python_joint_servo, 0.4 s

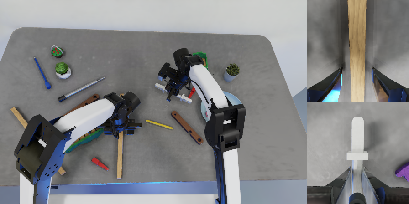R joints 16 138 125 -64 -11 -46, 495 -138 43, 11 23 -97, 88 -47 -1, 13. L joints -38 118 86 -56 -1 -39, 308 64 16, -1 0 -100, 4 -100 0, 39. Camera 3 -1 842, 48 -7 -88, -1 -100 8
right.servo_j([0.277, 2.403, 2.180, -1.125, -0.195, -0.800])
right.gripper.move(0.013)
left.servo_j([-0.662, 2.057, 1.493, -0.980, -0.014, -0.685])
left.gripper.move(0.039)

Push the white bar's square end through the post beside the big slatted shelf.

right.servo_j([0.277, 2.388, 2.173, -1.124, -0.194, -0.801])
right.gripper.move(0.000)
left.servo_j([-0.661, 2.055, 1.488, -0.977, -0.014, -0.685])
left.gripper.move(0.036)
